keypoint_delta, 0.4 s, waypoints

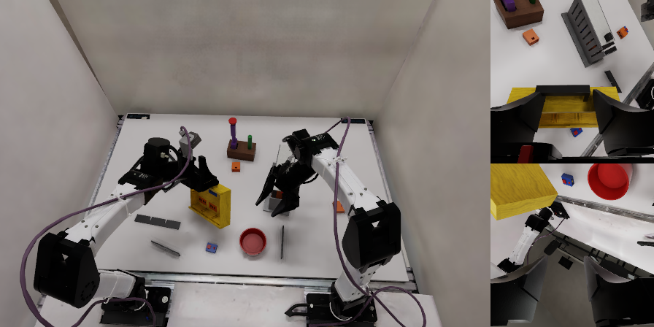R 57 748 356, -62 76 -21, 76 51 -40, 51. L -126 767 470, 71 49 50, 70 -39 -60, 72. Camera 968, -1 83 56, 100 1 0

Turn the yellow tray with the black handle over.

R500500500503502498497498502 L516488519438576507482549429
